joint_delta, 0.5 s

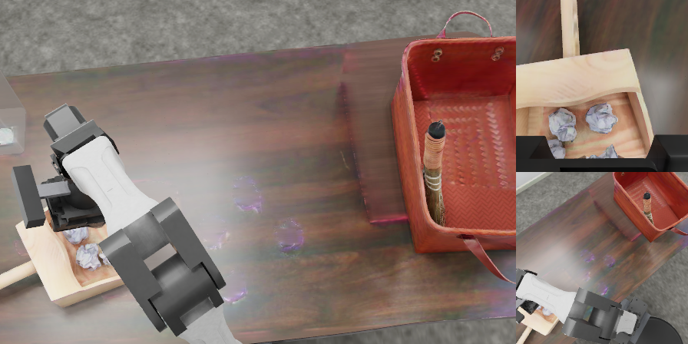R joints 12 113 85 -55 -27 -75, 371 116 58, 2 46 -89, 100 -3 0, 34. Camera -55 8 1050, 36 -16 -92, -41 -91 0

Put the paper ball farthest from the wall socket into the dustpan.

R507530471555498501497
